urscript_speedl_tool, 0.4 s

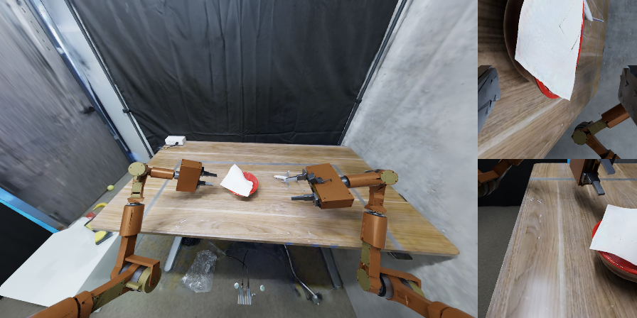R 191 380 314, -96 27 7, 7 -1 100, 76. L -127 472 441, 91 38 18, 38 -92 7, 51. Base. Camera 579, 0 62 79, 100 0 0

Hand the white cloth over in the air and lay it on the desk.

speedl(in_tool([-0.001, 0.000, -0.001, 0.00, 0.00, 0.00]), a=5) # right
rq_move(28) # right
speedl(in_tool([-0.002, -0.043, 0.033, -0.03, -0.03, -0.04]), a=5) # left
rq_move(102) # left
set_base([0.000, 0.000, 0.000])
